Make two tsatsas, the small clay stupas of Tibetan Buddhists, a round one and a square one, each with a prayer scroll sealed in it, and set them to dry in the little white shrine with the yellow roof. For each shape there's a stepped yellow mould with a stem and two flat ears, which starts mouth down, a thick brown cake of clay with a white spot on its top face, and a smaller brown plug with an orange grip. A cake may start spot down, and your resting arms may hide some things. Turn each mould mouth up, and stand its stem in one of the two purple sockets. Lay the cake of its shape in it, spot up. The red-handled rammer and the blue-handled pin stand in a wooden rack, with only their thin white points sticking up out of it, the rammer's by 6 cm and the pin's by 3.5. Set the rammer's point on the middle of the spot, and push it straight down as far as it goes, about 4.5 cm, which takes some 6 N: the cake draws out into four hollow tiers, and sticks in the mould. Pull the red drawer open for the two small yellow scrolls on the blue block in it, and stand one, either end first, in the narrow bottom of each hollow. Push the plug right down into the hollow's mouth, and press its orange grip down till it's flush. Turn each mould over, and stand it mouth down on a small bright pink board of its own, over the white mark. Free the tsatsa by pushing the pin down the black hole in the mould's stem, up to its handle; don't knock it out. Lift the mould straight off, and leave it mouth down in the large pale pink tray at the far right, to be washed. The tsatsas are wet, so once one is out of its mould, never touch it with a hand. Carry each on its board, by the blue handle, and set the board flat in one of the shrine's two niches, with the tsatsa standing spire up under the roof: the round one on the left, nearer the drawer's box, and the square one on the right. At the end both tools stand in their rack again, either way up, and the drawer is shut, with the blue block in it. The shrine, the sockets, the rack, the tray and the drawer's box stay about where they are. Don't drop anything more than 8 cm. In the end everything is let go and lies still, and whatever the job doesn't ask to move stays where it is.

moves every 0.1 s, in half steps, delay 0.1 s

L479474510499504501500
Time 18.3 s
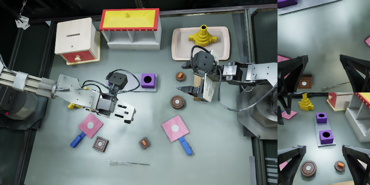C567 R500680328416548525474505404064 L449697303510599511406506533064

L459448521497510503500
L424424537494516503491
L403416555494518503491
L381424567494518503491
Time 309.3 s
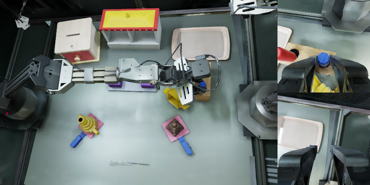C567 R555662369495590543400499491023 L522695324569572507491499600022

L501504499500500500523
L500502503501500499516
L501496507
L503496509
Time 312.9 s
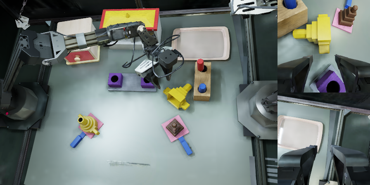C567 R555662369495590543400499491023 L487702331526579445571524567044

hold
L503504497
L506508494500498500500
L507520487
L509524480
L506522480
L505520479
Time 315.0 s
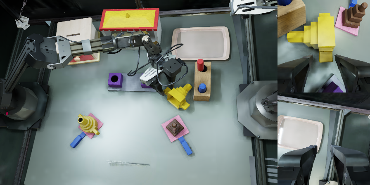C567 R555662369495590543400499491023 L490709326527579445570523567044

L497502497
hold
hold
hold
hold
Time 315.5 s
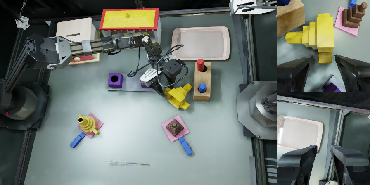C567 R555662369495590543400499491023 L490710326526579445570524567044

hold
hold
L501498501500500500469
L501498501500500500469
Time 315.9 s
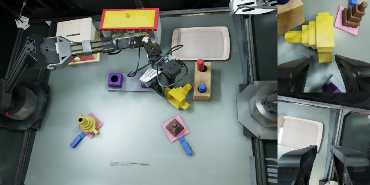C567 R555662369495590543400499491023 L490710326526579445570524567032

L500500500500500500481
L501498501500500500488
L501498501500500500488
L501498499500500500488
L503498503
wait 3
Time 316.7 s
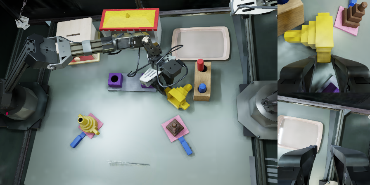C567 R555662369495590543400499491023 L489710326526579445570524567026

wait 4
L506482500501500496490
L513466502503500492490
L511466503502500493490
L508464503502500493490
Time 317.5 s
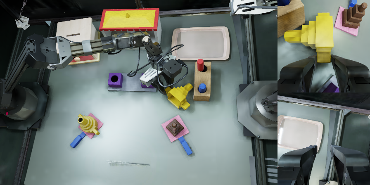C567 R555662369495590543400499491023 L490709326527579445570523567026

L504464501
L506460500
L506452500
L504450501
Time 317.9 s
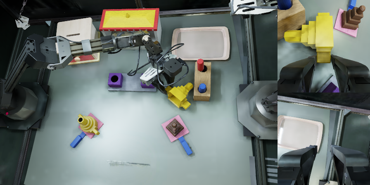C567 R555662369495590543400499491023 L491707326527579445570523567026

L504448501
L504444501
R487496490514492506500 L501444501501500496490
R473492481529486513500 L499448501501500499490
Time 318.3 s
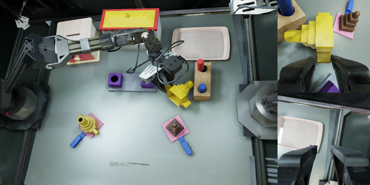C567 R555662369495590544400499490023 L491702326526579445570523567026

R451492464545474523507 L497450500500500500490
R436494451553464529507 L496448499
R426494444555458533507 L497446500
R423498441553456535500 L501444501
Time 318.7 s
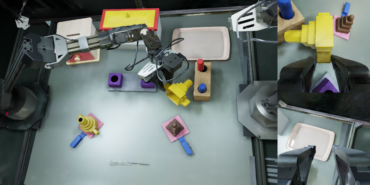C567 R546660361471569566405489470030 L489698326525580445569525567026

R419502436549452536505 L493422501504506499490
R416502433545450540500 L486396500510512499490
R412504426537446542505 L463368497517526500490
R408504419533444540500 L445350492524538499490
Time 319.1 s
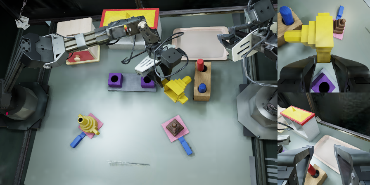C567 R531659350437538568423481439036 L487686326519582447573524564026

R389506402523436539507 L418350487533550499490
R373508389516430537505 L401364484538558499490
R376514389508434526506 L393390484544564497490
R389516399503444517500 L390410487544564494490
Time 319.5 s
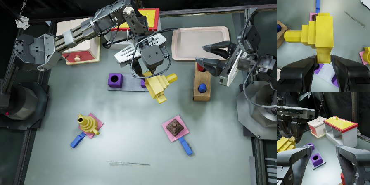C567 R510659332409514539459476412043 L472665325503592461591513539026

R390518406500452514500 L390444490543562492490
R384518403500456514500 L390472492543560492490
R378512414500464517500 L412502496536550491490
R375502429501472521500 L434520497530542491490
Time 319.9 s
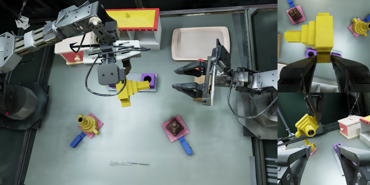C567 R491663316401507513486473405045 L455657322499599485600502503026

R392496463501486516500 L460522502518524496490
R408492483501494510500 L479512504508510500490
R446492496500498506500 L490510504
R476492495 L493506504
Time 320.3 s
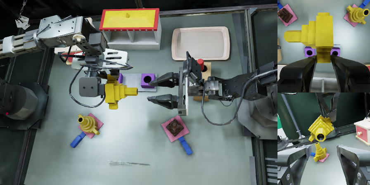C567 R475664312400501507493473404045 L451659322500600492600499493026

R493490496 L491506503
R496490496 L491506503
R497490494 L494504503
R496490496
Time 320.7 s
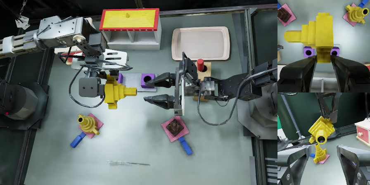C567 R474664312400501507493473404045 L450659322499600492600500492026

R496492496
R499494496
R500498497
hold
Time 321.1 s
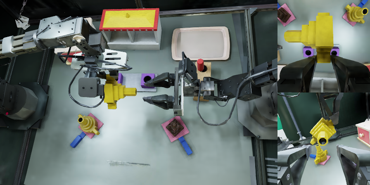C567 R474663311400500507494473404045 L450659322499600492600500492026

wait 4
R494498500503500500500
R487498501506502500500
R472500502
R465504501
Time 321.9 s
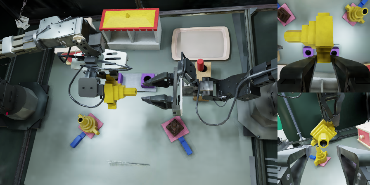C567 R472662311400499507493475404045 L450659322499600492600500492026

R470502501
R476504501
R479506501
R479504501
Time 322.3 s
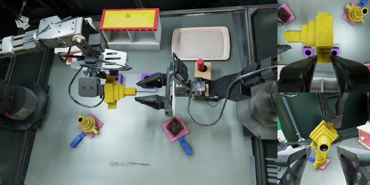C567 R467662312400499507493475404045 L450660322499600492600500492026

R482504501
R482504501
R484506501
R484504501
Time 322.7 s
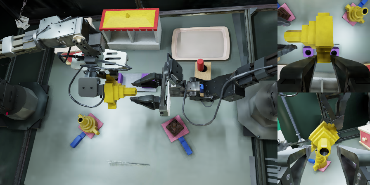C567 R464662312400499507493475404045 L450660322499600492600500492026

R490504501
R496504501
R499504501
hold
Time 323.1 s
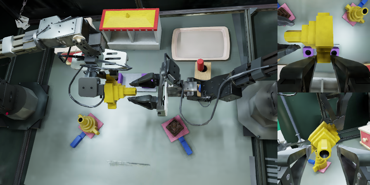C567 R463662312400499507493475404045 L450660322499600492600500492026

hold
R500504500
R500502500
hold
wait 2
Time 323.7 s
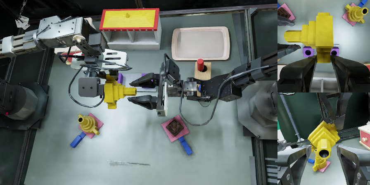C567 R463663312400500507493475403045 L450660322499600492600500492026

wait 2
R500502500500500500468
R500500500500500500468
R500498500500500500480
R500502500500500500489
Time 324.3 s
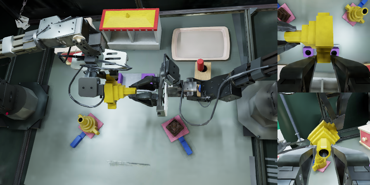C567 R462663312400500507493475403024 L450660322499600492600500492026

R500498500500500500489
R500498500500500500489
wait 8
L501500499500500500515
L500500500500498500515
L500500500500500500512
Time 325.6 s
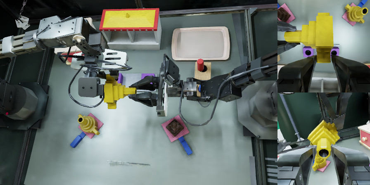C567 R462663312400500507493475403024 L450660322499600492600500492038

hold
hold
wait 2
L499468501
L499434504
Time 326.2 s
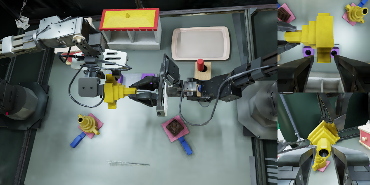C567 R462663312400500507493475403024 L450658322500600492600500492040

L491422511499486499500
L484434518496470501500
R520500500 L468458528492448500500
R538500496 L456476535490434498500
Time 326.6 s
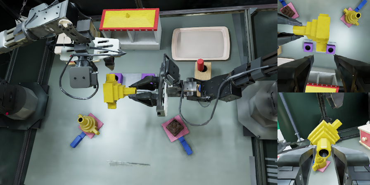C567 R463662312400499507493475403024 L447646325501600491600500509040

R558502514497504491490 L443490539490426498500
R566504531495510483490 L440498539490426498500
R585510571491522470490 L437506539490426496500
R603520601489532460490 L437512539490424496500
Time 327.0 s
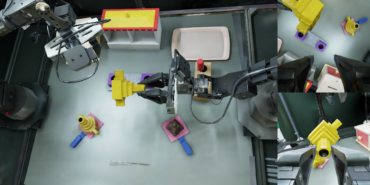C567 R473660316401506512487474404024 L436644332509599488584499554040

R614528618484542454490 L437514539490424493500
R618536619480546453490 L438520540492424494500
R617542615475548451490 L438522540492426494500
R615544614473550449490 L438524540493426493500
